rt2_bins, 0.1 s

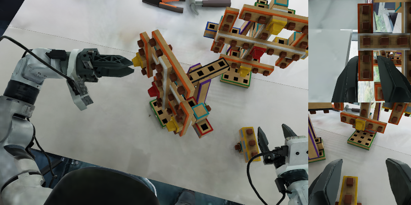R 301 -277 155, 91 29 -29, 33 -94 9, 55. L 312 76 287, 17 -99 2, 2 -1 -100, 22. Camera 90 -33 687, 37 9 -92, 24 -97 0

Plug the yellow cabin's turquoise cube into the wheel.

0 128 127 126 131 130 127 82 128 128 128 128 128 128 189
